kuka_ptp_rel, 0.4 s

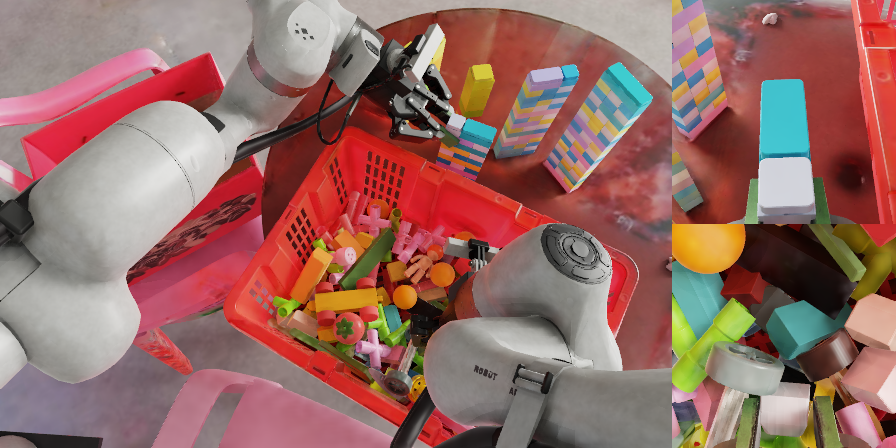R joints 25 -8 26 -162 47 155 13, 230 -177 81, -12 26 -96, -6 -97 -25, 31. L joints -55 65 34 -54 -96 103 109, 542 -193 175, -33 -80 -50, -93 37 1, 24. Camera 102 -74 878, 37 6 -93, 6 -100 -4

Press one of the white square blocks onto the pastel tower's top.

R: PTP_REL {A1 -0.05, A2 -0.03, A3 0.06, A4 0.00, A5 -0.30, A6 -0.04, A7 0.33}
R: GRIP(27.5)
L: GRIP(0.0)
